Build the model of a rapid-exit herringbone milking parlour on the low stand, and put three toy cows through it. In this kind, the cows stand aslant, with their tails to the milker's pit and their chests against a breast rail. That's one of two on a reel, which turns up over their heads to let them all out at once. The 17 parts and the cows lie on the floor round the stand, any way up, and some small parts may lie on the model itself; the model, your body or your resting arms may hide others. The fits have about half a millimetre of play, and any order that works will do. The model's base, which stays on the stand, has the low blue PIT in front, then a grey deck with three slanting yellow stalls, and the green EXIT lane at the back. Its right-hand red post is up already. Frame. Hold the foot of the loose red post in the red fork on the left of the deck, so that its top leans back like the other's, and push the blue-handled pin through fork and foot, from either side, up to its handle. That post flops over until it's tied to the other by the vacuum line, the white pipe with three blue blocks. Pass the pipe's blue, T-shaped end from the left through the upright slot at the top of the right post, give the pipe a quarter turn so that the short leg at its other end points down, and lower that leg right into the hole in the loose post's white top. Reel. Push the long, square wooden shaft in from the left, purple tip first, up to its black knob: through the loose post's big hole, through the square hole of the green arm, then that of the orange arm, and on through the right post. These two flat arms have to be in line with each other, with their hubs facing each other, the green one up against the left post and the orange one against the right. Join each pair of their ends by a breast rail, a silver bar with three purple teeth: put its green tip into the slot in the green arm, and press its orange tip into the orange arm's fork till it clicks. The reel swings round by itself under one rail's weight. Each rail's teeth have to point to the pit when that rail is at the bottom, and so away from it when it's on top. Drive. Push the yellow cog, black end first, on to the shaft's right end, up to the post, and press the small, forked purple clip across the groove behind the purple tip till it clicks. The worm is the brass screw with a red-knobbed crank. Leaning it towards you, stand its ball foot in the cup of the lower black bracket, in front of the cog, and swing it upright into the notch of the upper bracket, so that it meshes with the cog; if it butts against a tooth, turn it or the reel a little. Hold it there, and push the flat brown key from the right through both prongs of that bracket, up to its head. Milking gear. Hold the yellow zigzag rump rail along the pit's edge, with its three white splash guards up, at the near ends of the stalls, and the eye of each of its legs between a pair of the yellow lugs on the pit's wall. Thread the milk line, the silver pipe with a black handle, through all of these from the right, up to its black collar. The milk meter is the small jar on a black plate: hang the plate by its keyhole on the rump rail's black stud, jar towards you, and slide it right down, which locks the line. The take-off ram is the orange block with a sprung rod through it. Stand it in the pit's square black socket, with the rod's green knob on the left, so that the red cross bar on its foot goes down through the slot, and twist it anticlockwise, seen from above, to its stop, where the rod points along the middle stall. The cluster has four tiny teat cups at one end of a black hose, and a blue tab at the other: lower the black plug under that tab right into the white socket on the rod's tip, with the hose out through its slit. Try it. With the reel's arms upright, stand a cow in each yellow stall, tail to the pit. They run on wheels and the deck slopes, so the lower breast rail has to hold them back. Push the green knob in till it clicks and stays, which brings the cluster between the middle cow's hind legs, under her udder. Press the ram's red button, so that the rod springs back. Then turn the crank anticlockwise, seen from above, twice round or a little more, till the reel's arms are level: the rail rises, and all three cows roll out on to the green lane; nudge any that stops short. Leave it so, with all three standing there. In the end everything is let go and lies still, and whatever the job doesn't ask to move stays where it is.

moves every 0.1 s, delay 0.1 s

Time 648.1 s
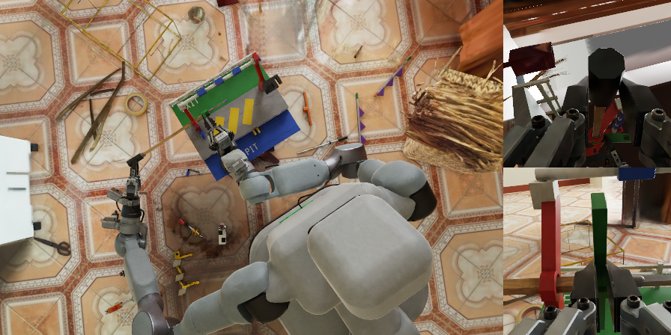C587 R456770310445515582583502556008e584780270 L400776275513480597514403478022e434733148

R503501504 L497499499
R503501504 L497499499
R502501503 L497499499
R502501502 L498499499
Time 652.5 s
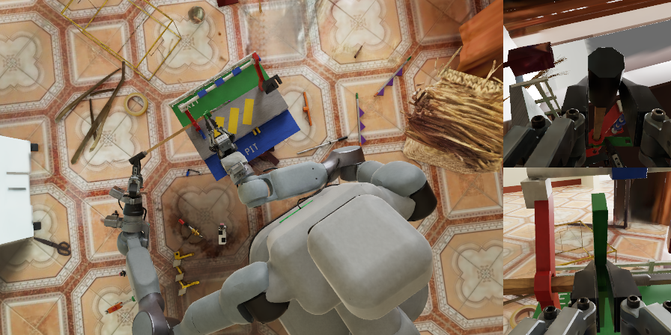C587 R458770310449515585586501551008e582780268 L402776277512480597514404478022e434733148

L506500503
R498499498 L507500503
R497499497 L509500505
R497500497 L510500506
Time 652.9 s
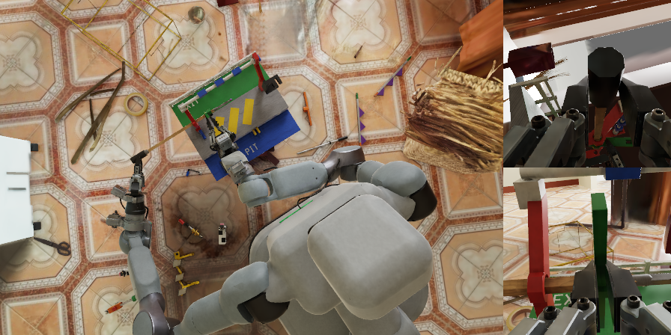C587 R459770310450515585586501550008e582780268 L403776278512480597515404478022e434733148

R496500496 L511500506
R499500498 L506499503
hold
hold
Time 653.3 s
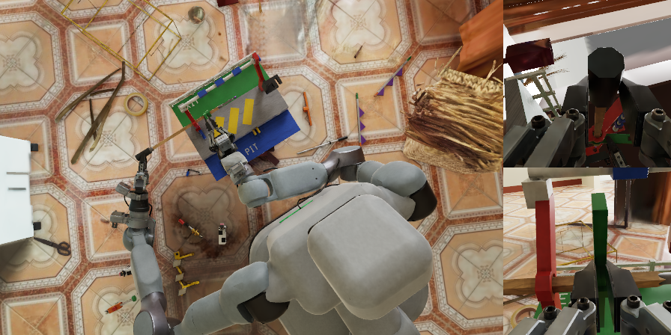C587 R458770309449515584585502552008e582780268 L407776280513480597514403478022e435733148

L498499499
L498499499
L498499499
L498499499
L498499499
L498499499
L498499500
L498499500
L498499500
L498499500
L498499500
R500500501500500500514
R500500501500500500509
R500499501500501501506
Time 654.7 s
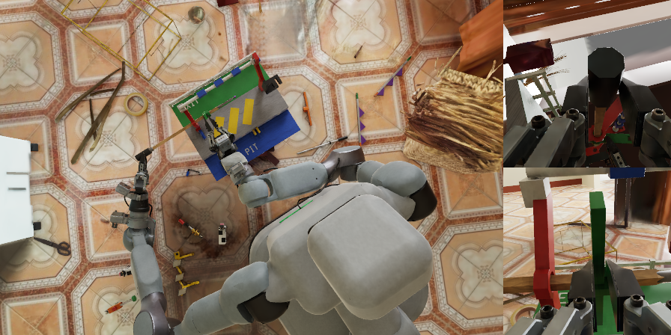C587 R458770309449515584585501552014e582780268 L407776280513480597514403478022e435733148

hold
hold
hold
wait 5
R505500491497494497539
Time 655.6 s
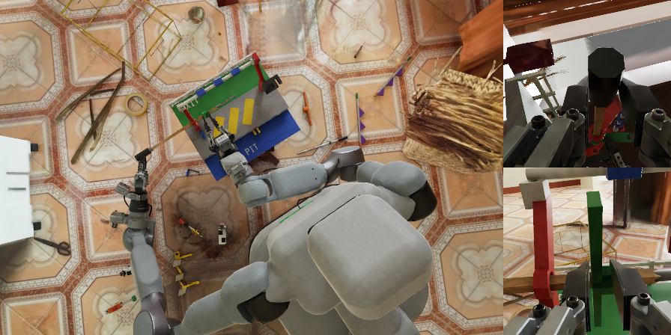C587 R458770309449515585586502551017e583780268 L407776280513480597514403478022e435733148

R510501482494489495539
R520498489494488497528
R526496499496487498509
R532495509498487498500
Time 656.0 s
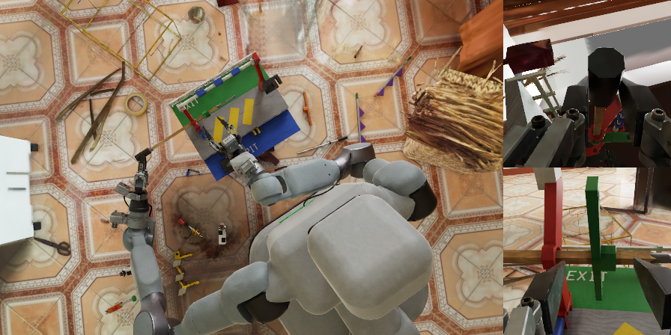C587 R463772305438524575577501564055e594779272 L407776280513480597514403478022e435733148

R532494511498487498500
R533494513499488498500
R533494513499488499500
R533495513499487499500
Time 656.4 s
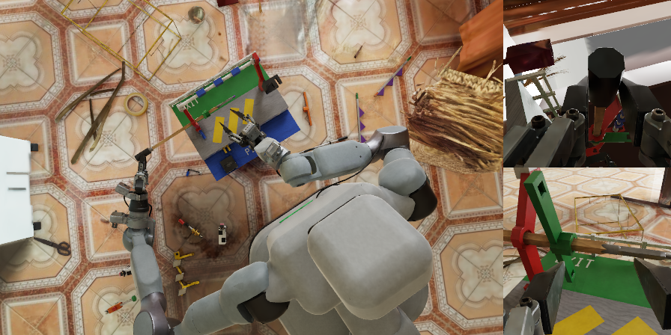C587 R476771309426528560563501577055e618769284 L407776280513480597514403478022e435733148

R533494514499487498500
R534498511498495498500
R535502508496501499500
R534508501493503499500
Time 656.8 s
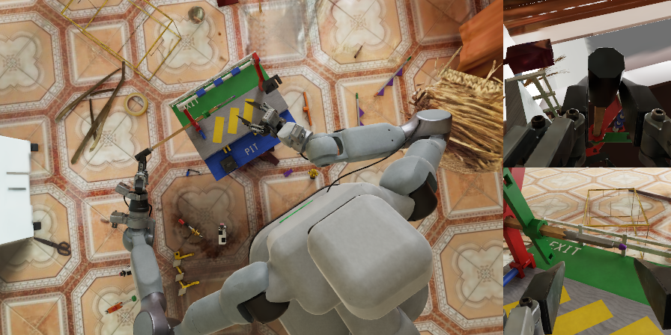C587 R490771315419532550553503585055e640752292 L407776280513480597514403478022e435733148

R534507503494504499500
R533508502493505499500
R534509503493505499500e526473491
R534509503494504499500e525470492
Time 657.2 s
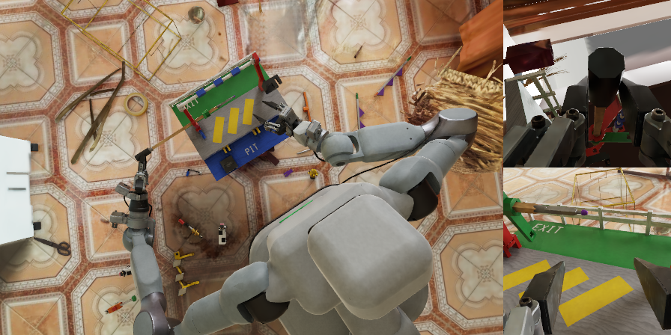C587 R504774316423538551559510580055e651740290 L407776280513480597514403478022e435733148

R534510503493504498500
R534510503493505498500
R533509502494505498500
R533512501493504497500
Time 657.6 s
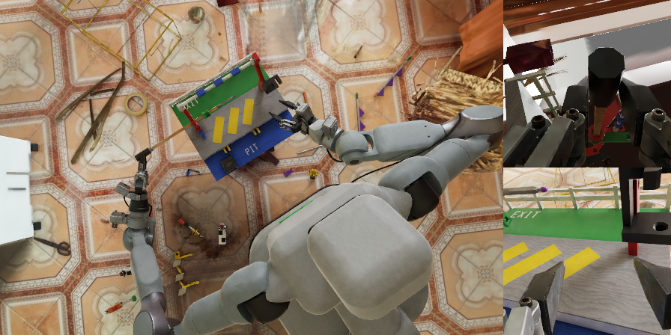C587 R518778318428544553565517574055e660726289 L407776280513480597514403478022e435733148

R532512502493504497500
R532512503493504497500
R532514502493504497500
R532515503493504497500
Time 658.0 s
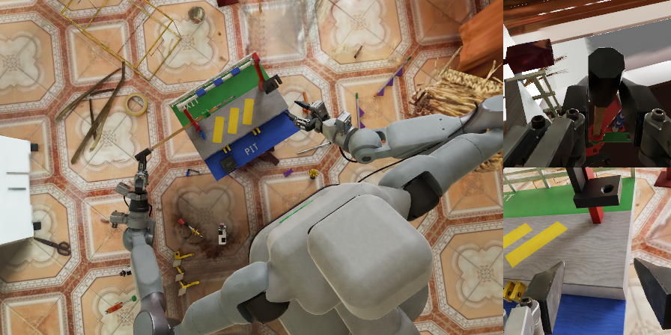C587 R531783319433552552570523568055e663707293 L407776280513480597514403478022e435733148

R532517502492504496500
R531520503492504494500
R530522503492503494500
R527524504492503494500
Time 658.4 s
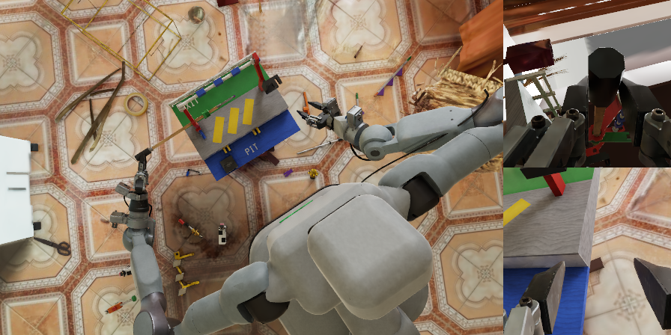C587 R543790321439562549575526560055e662692296 L407776280513480597514403478022e435733148

R527528506492504493500
R523529507492504493500
R522529510492503493500
R517528512492503494500
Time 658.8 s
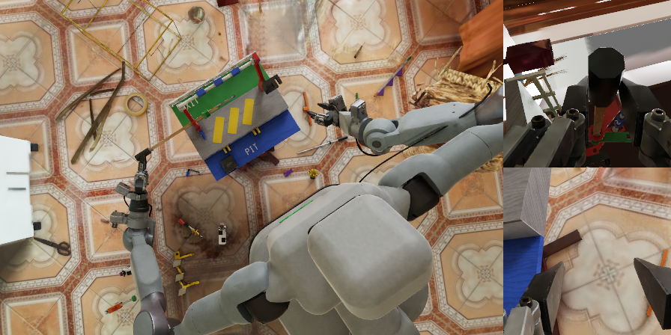C587 R553802322448573543581526553055e661688297 L407776280513480597514403478022e435733148

R516528514493504493500
R513528515493504494500
R512529517494504494500
R511530518494505494500
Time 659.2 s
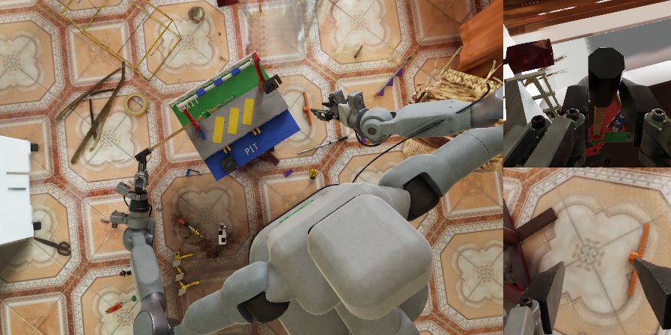C587 R559814327457582537585524546055e663696295 L407776280513480597514403478022e435733148

R509530517494505495500
R507530518494504494500
R507531518493505493500e497549488
R504531518493505494500e492552489
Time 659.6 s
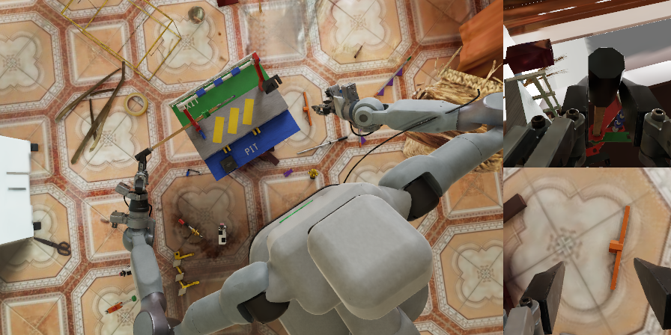C587 R562827332467589530590521539055e662712292 L407776280513480597514403478022e435733148

R504532516492505493500
R502532516491505492500
R499532516491505493500
R499533514491506492500
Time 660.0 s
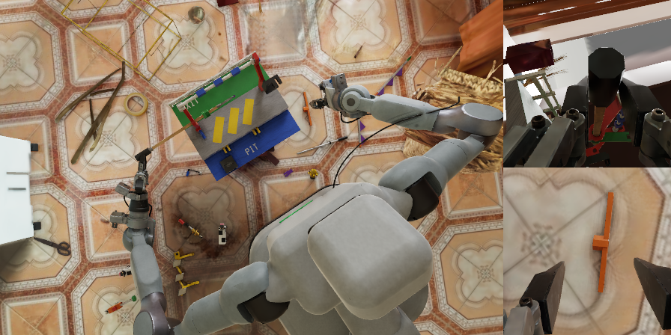C587 R563840338478595520594516530055e656732290 L407776280513480597514403478022e435733148

R499532513491506491500
R498519509494503495500e479509518
R499516508495502496500e482500521
R502518508495502494500
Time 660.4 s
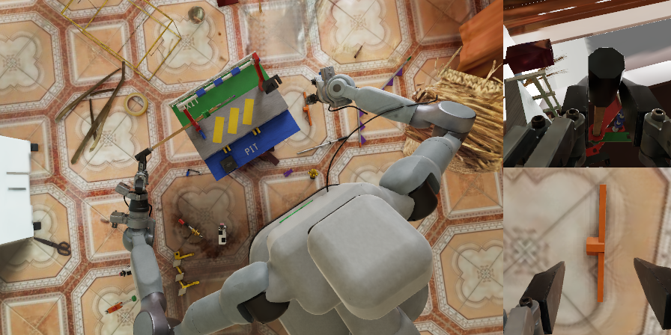C587 R561851342487599510597510523055e645744294 L407776280513480597514403478022e435733148

R498518505494503494500
R499514504495502496500
R499511505497501497500e486496517
R501510503497501497500e488491519
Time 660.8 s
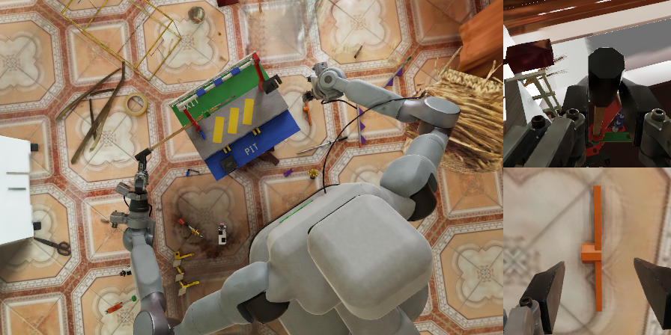C587 R560857343494600503598506519055e638748299 L407776280513480597514403478022e435733148

R502507505498501497500
R501507503498501497500
R499508500497501497500
R499507501497501498500e488494514
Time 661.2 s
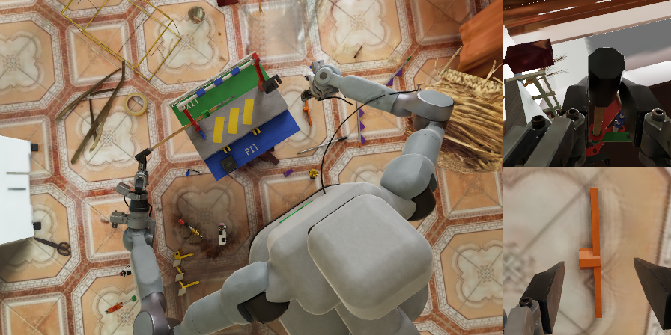C587 R560860345497600499598503517055e633746303 L407776280513480597514403478022e435733148

R501505502e492489515
R504502504
R503501501
hold
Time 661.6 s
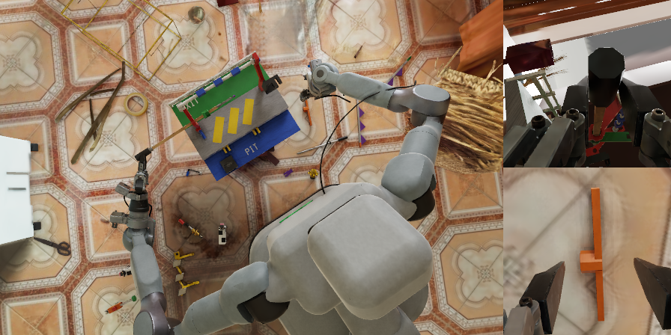C587 R560862345498600497599502517055e631745307 L407776280513480597514403478022e435733148

hold
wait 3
R501509499500500499486
R501517499501500499486
R500522497501499499491
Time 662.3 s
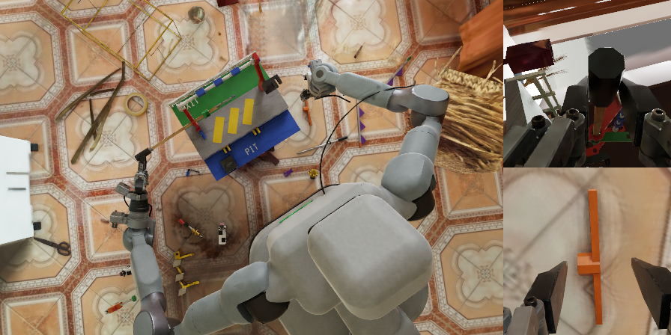C587 R560864346499600498599501517048e630745307 L407776280513480597514403478022e435733148

R502522496e491501505
R502514496e494496508
R502510501
R500511501
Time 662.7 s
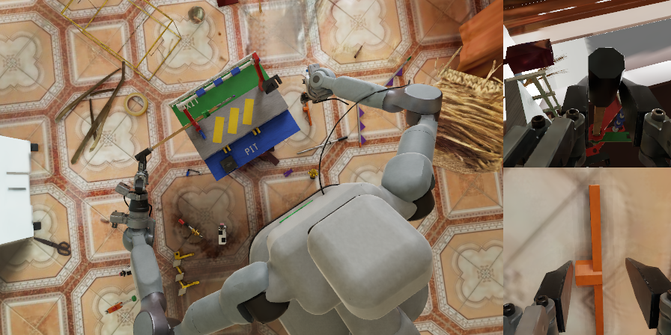C587 R560871344500600498598501517042e627746308 L407776280513480597514403478022e435733148

R500512499
R500510499
R501510498e494496507
R501507498e495493509
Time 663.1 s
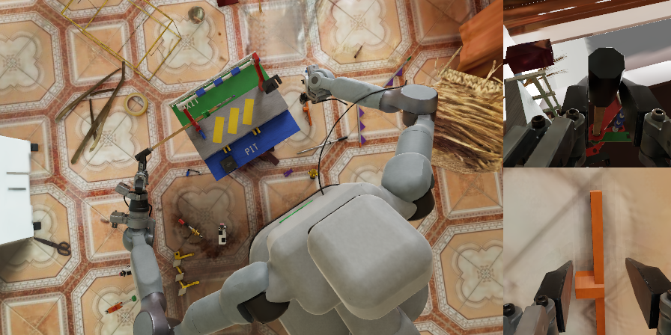C587 R560875345499600498599501517042e625747308 L407776280513480597514403478022e435733148

R502504501
R501505502
R500508500
R499505499
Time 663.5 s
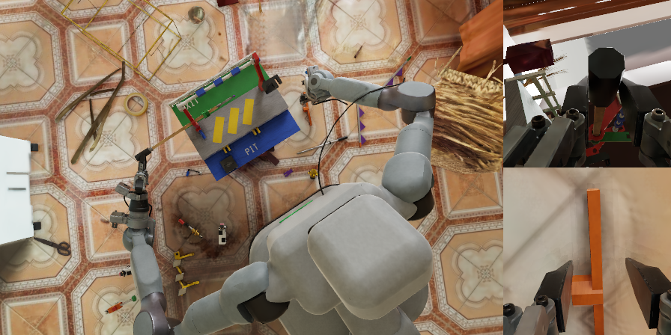C587 R560877345500600499598500517042e623746310 L407776280513480597514403478022e435733148

R500502499e498495505
Re498495505
hold
hold
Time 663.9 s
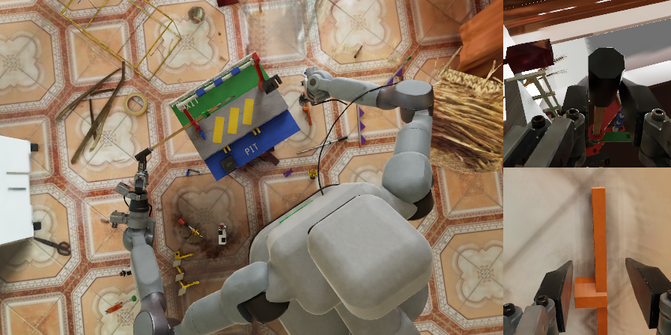C587 R560878344500600498598501518042e622746311 L407776280513480597514403478022e435733148

hold
hold
R501501500501500500460
R501501500501500500460
R500500497500500500470
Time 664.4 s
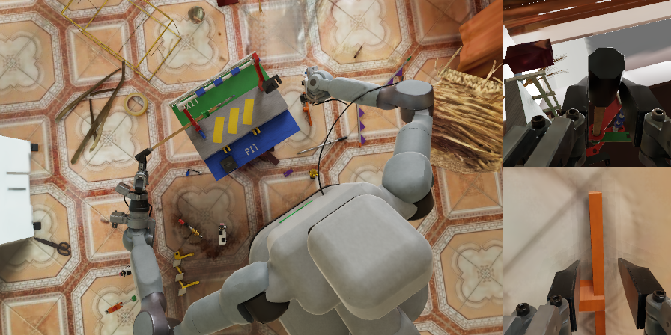C587 R560878345500600499599500517021e622745311 L407776280513480597514403478022e435733148

R499500498500500500489
R500500499500500500493
R500501500500500500493
R500500500500500500493
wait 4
R500482500
R501464500
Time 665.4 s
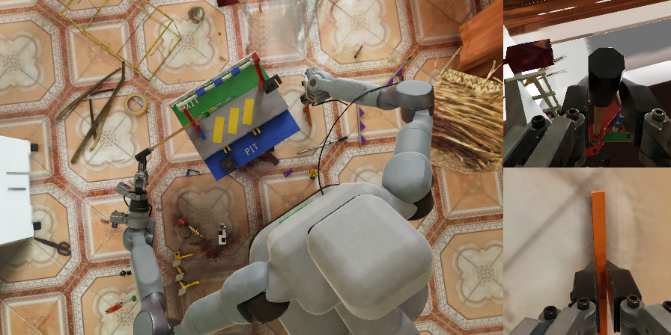C587 R561877344500600499599500517008e623744312 L407776280513480597514403478022e435733148

R492451496500496501493
R483448486499492502493
R480448476499489503493
R483449474500488503493
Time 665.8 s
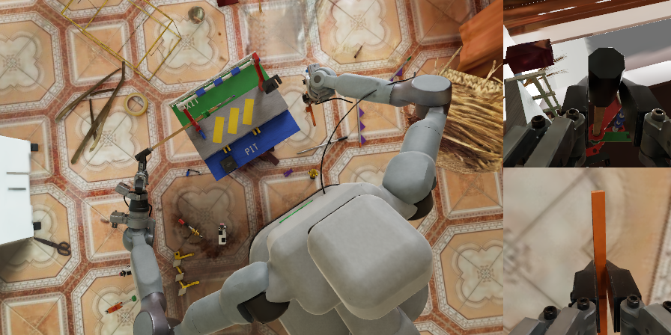C587 R559859340501600498597500524008e631736313 L407776280513480597514403478022e435733148

R486449471500487503493
R487449470501487503493
R490450469502486502493
R490450468503484502493e512476502
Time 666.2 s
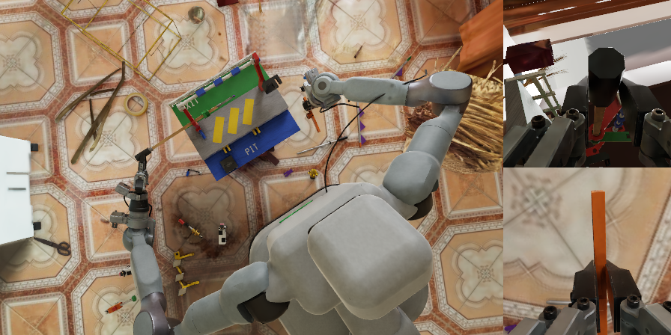C587 R556839328499600498592501540008e638727313 L407776280513480597514403478022e435733148

R492451469505483502493e511476501
R495451469506483501493
R493454471507483501493
R491457475509482502493
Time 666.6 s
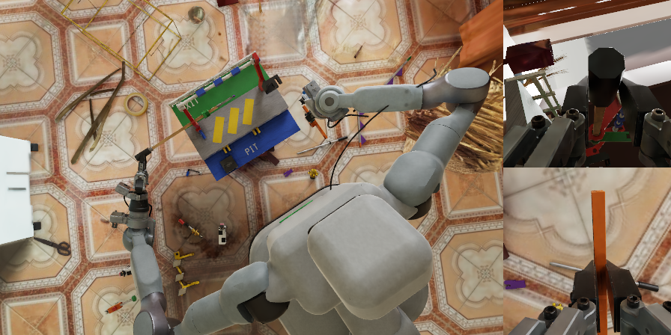C587 R555820316498600506580498560008e643719312 L407776280513480597514403478022e435733148

R489462482511483503493
R488465486511485504493
R483467492512486505493e498488505
R480469497513487505493e494489508
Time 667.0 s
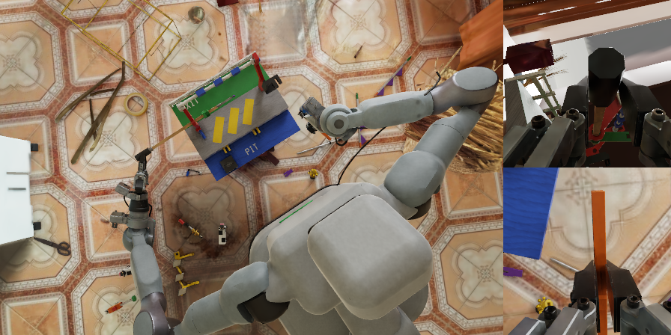C587 R550805310491597521565490575008e644716312 L407776280513480597514403478022e435733148

R474472503514489506493
R469474506514490508493
R469478508512492508493
R470482510511494507493
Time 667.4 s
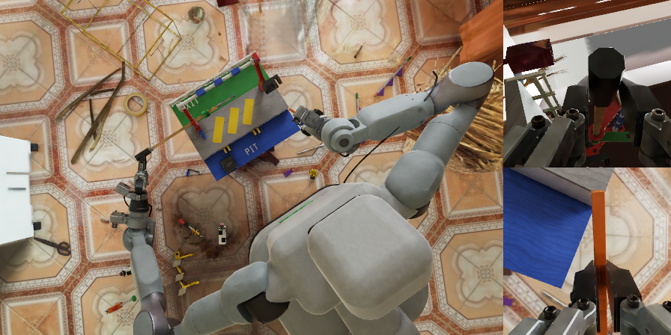C587 R540794313478590538554479581008e641715315 L407776280513480597514403478022e435733148

R466480512512494508493e481499513
R464478512512494509493e479497514
R462473511513495510493
R462471509514495511493
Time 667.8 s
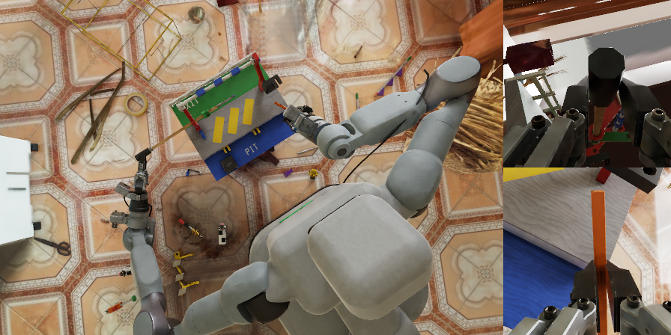C587 R526785318464578551551470581008e634716320 L407776280513480597514403478022e435733148

R463468505514495511493
R465469502513495511493e476504511
R465466498513495511493e475503511
R468464497514495510493
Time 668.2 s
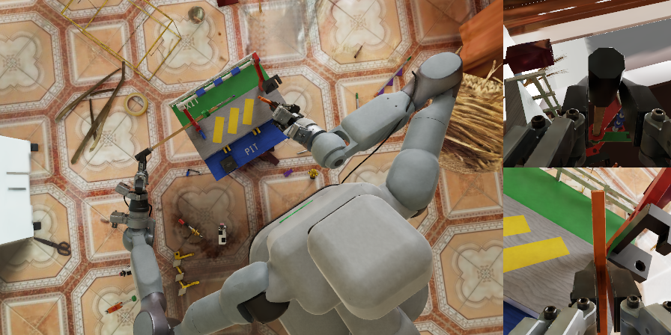C587 R510771321448558563551462577008e625719323 L407776280513480597514403478022e435733148

R469464491514494511493
R471466487514493510493
R473472482512493510493
R473475481512493510493
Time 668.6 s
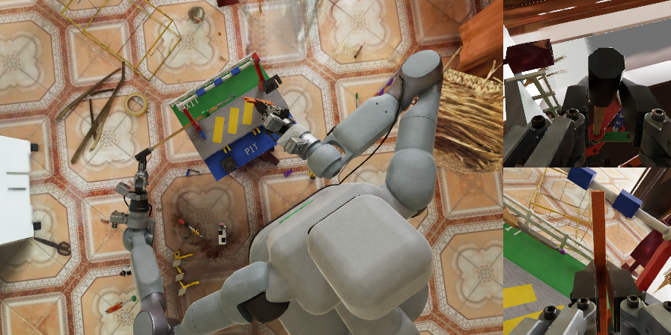C587 R497755317435534568552455573008e615723326 L407776280513480597514403478022e435733148

R476486491508498512493
R478493503504502516493e489533489
R482501511501505517493e497539483
R486507516498507516493
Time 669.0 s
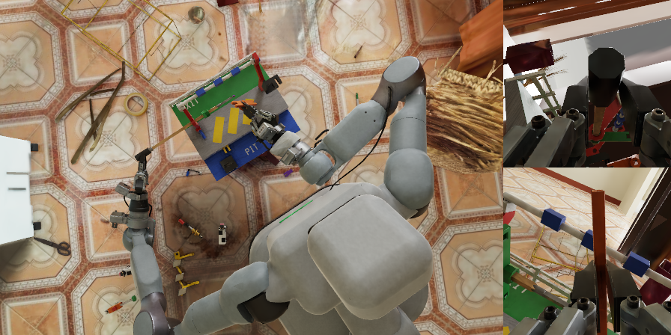C587 R487748314428511569560459569008e608732324 L407776280513480597514403478022e435733148

R489509518499507516493
R493510520500507517493e501535478
R498518520500507516493e507539472
R503525521499508515493
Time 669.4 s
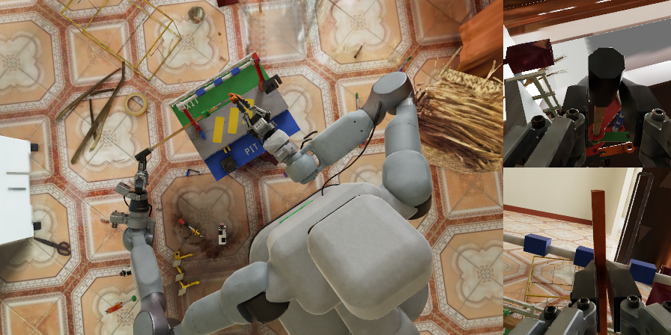C587 R483750321434494575574478564008e606745317 L407776280513480597514403478022e435733148

R507528519500508514493
R510529517501507513493e507531469
R507521511501504506493e513527470
R509522508500504503493
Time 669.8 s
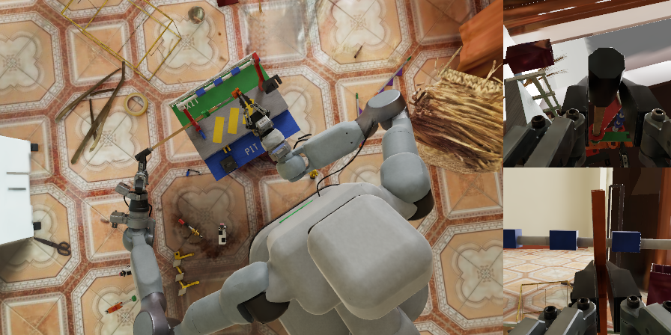C587 R486759327443481580582494557008e608756307 L407776280513480597514403478022e435733148

R509515506502503505493
R508518505501502504493e510517476
R506515504501502503493e513518472
R508513504500502502493
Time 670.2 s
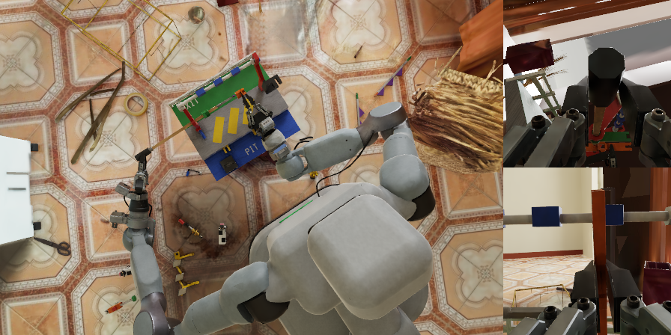C587 R489765328447476581584499554008e611762299 L407776280513480597514403478022e435733148

R505509503
R504507502501501501493e508511480
R504506502e510514473
R506510502
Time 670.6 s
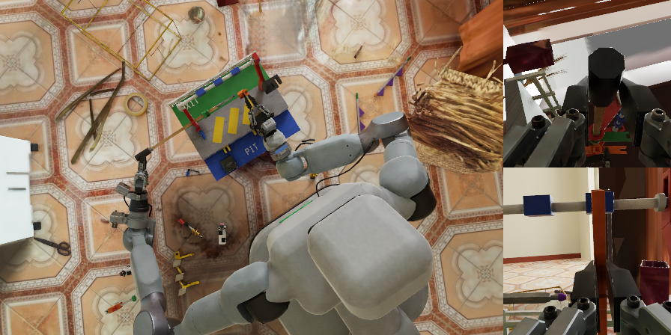C587 R490769328448474582584500554008e614766292 L407776280513480597514403478022e435733148

R505507503500502501493
R502504502e504509482
R501501501e504508483
R502502502
